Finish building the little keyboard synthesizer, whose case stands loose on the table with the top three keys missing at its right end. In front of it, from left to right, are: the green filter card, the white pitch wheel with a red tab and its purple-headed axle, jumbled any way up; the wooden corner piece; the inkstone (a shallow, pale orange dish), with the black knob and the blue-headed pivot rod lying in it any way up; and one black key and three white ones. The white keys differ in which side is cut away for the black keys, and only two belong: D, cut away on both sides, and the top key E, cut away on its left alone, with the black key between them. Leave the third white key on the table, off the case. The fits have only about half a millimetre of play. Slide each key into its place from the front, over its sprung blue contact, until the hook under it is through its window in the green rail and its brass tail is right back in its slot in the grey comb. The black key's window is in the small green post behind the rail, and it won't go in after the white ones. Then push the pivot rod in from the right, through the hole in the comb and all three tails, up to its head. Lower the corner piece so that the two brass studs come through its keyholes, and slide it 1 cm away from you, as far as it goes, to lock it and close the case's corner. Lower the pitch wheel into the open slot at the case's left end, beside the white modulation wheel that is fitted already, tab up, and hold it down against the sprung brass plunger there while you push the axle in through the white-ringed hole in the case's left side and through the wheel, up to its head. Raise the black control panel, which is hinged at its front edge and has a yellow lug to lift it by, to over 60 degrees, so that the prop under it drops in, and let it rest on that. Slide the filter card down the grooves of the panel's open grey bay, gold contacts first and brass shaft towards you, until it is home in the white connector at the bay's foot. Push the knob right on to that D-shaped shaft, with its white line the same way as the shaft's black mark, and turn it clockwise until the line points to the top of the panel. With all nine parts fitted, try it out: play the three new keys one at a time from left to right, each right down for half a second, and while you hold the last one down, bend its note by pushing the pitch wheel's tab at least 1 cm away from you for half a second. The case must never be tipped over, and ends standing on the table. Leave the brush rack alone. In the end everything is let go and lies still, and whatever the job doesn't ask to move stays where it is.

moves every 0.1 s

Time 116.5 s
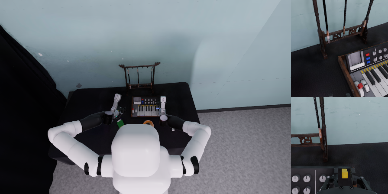C556 R533789444501523597600501499028e587732340 L448782417527564572594500465030e375705326

R501497490
R500498490
R500499491
R500499492
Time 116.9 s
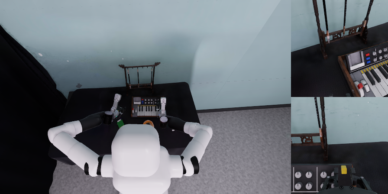C556 R533787441501523597600501499028e589731339 L448782417527564572594500465030e375705326

R500499492
R500499492
R500500493
R500501496
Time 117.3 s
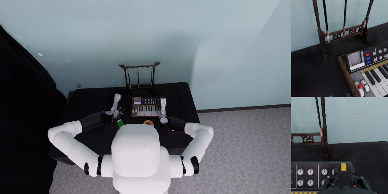C556 R533787438501523597600501499028e590730338 L448782417527564572594500465030e375705326

R500501498
hold
hold
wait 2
R487504492496494503489
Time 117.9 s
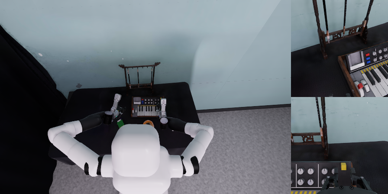C556 R533787438501523597600501499028e590730338 L448782417527564572594500465030e375705326

R473506484491489507489
R469504482490487508492
R468501484491487508500
R470502484490488508500
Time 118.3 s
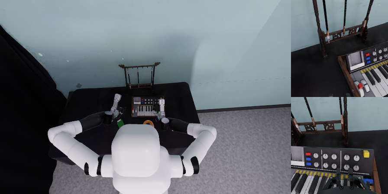C556 R519791430478537590597515518017e594728336 L448782417527564572594500465030e375705326

R469502484490487508500
R469502484491487508500
R469502484491488508500e503502496
R469503484490488509500e501504497
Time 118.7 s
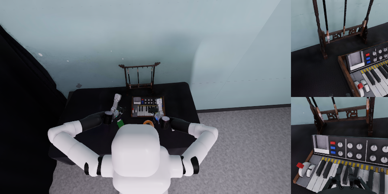C556 R505792423456546578590530533017e595727335 L448782417527564572594500465030e375705326

R469504483490488509500
R471505484490488508500
R469504483490487508500
R469503485491487508500
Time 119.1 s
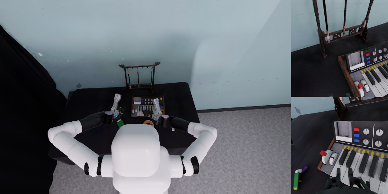C556 R492795415437549560578547543017e594728336 L448782417527564572594500465030e375705326

R469503485491488508500
R469503485490488508500
R468503484490487509500
R468503485490488509500
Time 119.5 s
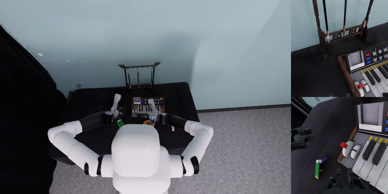C556 R479797407421548539562562548017e588730339 L448782417527564572594500465030e375705326

R469504485490488508500
R468504484490487508500
R469504484490488508500e474515507
R481503491495493504500e483511503
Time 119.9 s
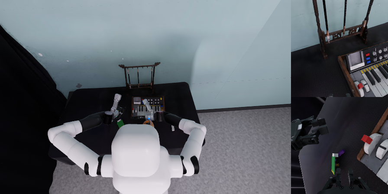C556 R467798401412543519547574548017e580734343 L448782417527564572594500465030e375705326

R483503492495495504500
R481502490494493505500
R480503489494493505500
R488503494496495503500
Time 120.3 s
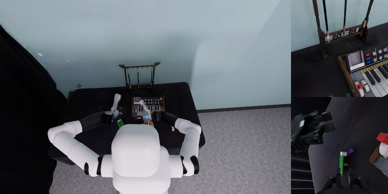C556 R460799397408538509537580546017e573736345 L448782417527564572594500465030e375705326

R491505495497496502500
R492505495497497502500
R491505495497497502500
R493505496497497502500
